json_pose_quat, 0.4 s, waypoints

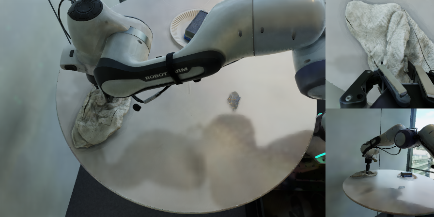R 777 -20 34, 11 0 -99, -76 65 -9, 47. Camera 557 347 697, 4 -45 -89, -100 -8 0
{"arm": {"position": [0.777, -0.020, 0.034], "rotation": [0.049, -0.418, 0.907, -0.026], "gripper": 0.047}}

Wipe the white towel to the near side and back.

{"arm": {"position": [0.771, -0.021, 0.035], "rotation": [0.043, -0.415, 0.908, -0.024], "gripper": 0.000}}
